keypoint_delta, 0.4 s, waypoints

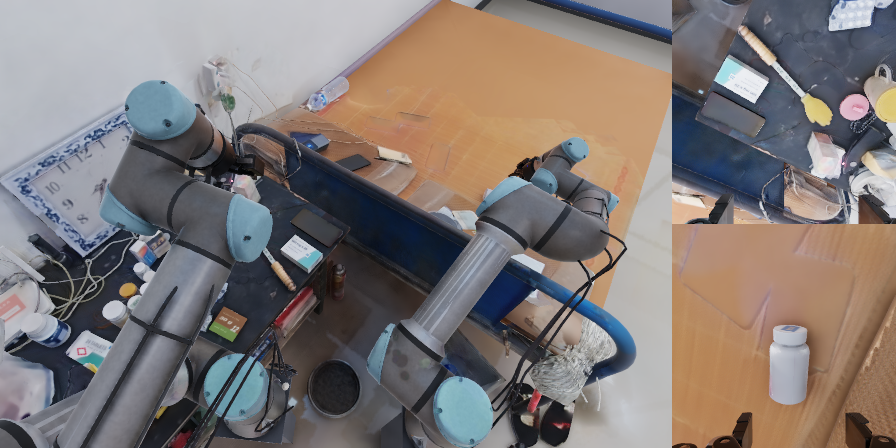R 677 1028 889, -16 93 34, -30 28 -91, 69. L -202 571 516, 5 89 46, -100 1 9, 88. Camera 1177, 2 83 56, 100 -2 0

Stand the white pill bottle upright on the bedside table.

R505622540505500504498501497
